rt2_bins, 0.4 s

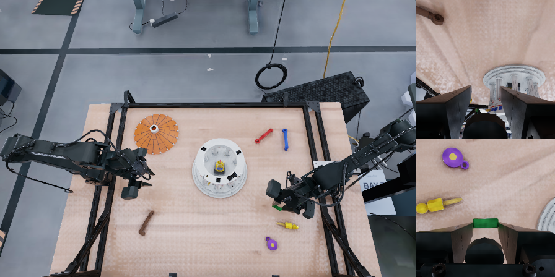R -115 -236 87, -19 38 -91, 44 86 27, 34. L -32 237 149, -10 -59 -80, 99 -7 -7, 37. Camera -265 1 1040, 41 3 -91, 1 -100 -2

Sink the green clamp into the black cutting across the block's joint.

0 135 140 135 135 102 137 253 128 128 128 128 128 128 135
